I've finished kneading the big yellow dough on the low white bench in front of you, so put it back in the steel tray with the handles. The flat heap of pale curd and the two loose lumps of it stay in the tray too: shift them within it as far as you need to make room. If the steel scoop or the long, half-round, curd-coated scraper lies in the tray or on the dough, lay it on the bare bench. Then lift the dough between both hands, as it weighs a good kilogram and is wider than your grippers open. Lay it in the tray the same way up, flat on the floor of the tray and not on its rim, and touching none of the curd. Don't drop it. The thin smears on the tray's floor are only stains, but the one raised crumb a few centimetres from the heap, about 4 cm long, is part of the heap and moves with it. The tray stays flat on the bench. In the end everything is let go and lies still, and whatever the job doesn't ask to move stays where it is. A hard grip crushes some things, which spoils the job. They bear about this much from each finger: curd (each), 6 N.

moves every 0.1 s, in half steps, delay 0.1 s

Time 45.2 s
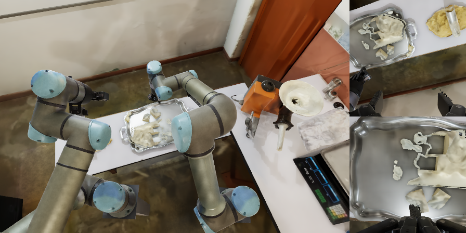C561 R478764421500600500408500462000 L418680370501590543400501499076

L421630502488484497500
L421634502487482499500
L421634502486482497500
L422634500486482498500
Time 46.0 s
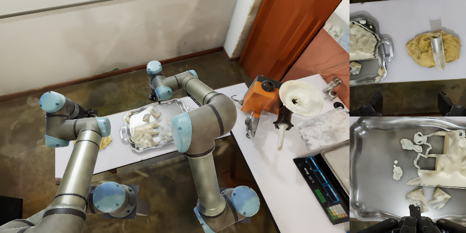C561 R478764421500600500408500462000 L389727371495596528403502477076

L421634502486482497500
L420634500486482498500
L422634500486482498500
L425626499488482497500
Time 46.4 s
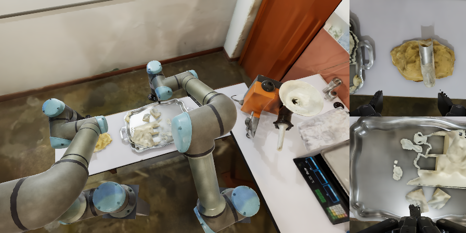C561 R478764421500600500408500462000 L374752371494598519406501466076

L428620501488484497500
L445588503492488499500
L461564501494492500500
L480528501
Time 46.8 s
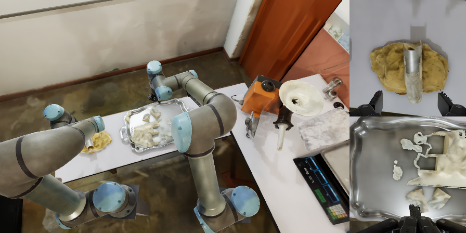C561 R478764421500600500408500462000 L364769371494599513409500458076

L491514501
hold
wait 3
L497526501494498498494
L496550505487498495494
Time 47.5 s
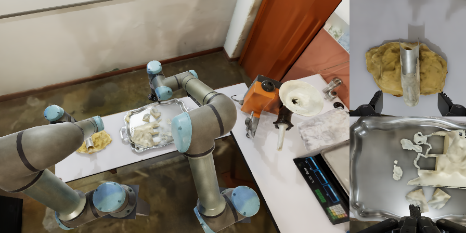C561 R478764421500600500408500462000 L363772371494599512410500457076

L493588506479496489495
L492604508473496487500
L494610504475496487500
L497600503480498490500
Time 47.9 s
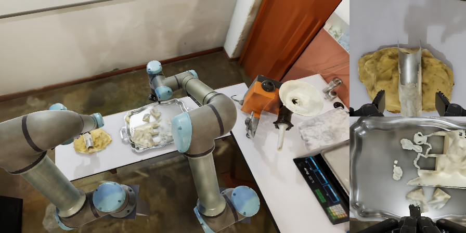C561 R478764421500600500408500462000 L361789373501600497411500455070

L499582497492498494500
L502568496
L502548494
L502538494
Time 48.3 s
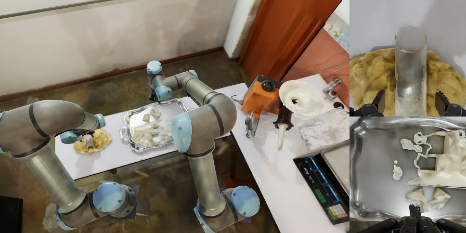C561 R478764421500600500408500462000 L361802372503600493411500454070

L502520496498500499460
L501508498498500499460
L500500500500500500460
L501500498500500500460
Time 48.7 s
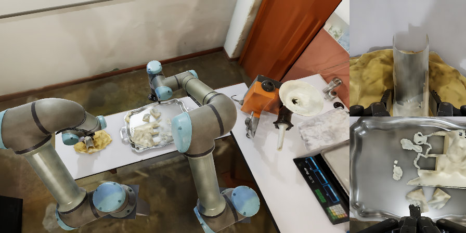C561 R478764421500600500408500462000 L361805372503600493411500454043

L503500497500500500460
L503500497500500500460
L503500499500500500460
hold
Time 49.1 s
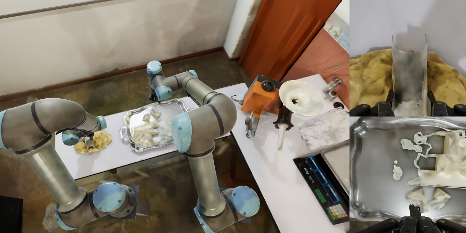C561 R478764421500600500408500462000 L361805372503600493411500454043

hold
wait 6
L500484500
L500468500
L492444499506502502490
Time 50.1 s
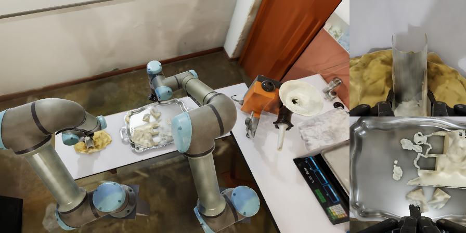C561 R478764421500600500408500462000 L361803372503600492411500454043

L484432496511504505490
L483436495513506505490
L484448498511504505490
L490474498506502502490
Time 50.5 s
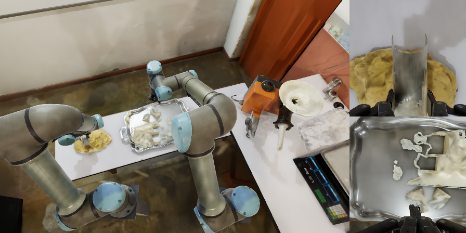C561 R478764421500600500408500462000 L359792371501600499410500457043

L494488500
hold
hold
L476498490
L454500481
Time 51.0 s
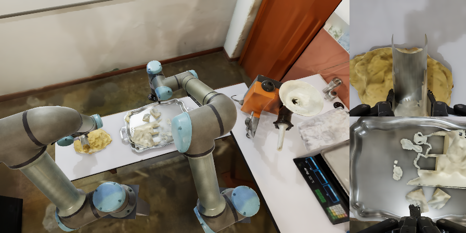C561 R478764421500600500408500462000 L358790371500600500410500457043

L415500465500502500490
L393502456500504500490
L374502448
L374506448500504500490
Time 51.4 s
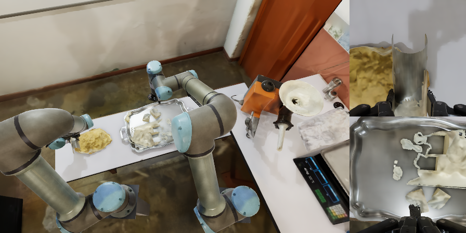C561 R478764421500600500408500462000 L340790364500600500409500459043

L386526455
L399546461
L437576474
L465592486
